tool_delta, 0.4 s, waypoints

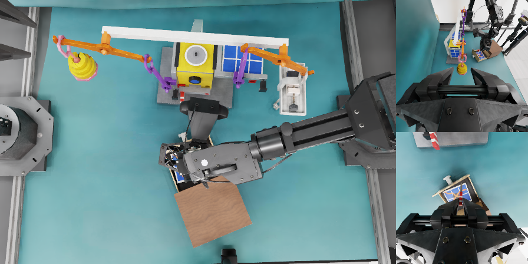R 2 696 79, 0 98 18, 99 2 -13, 7. L -295 469 258, 86 51 -4, -4 -2 -100, 49. Camera 778, 0 98 20, 100 0 0

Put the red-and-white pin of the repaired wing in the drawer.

R499504521497502500493 L500500500500500500501
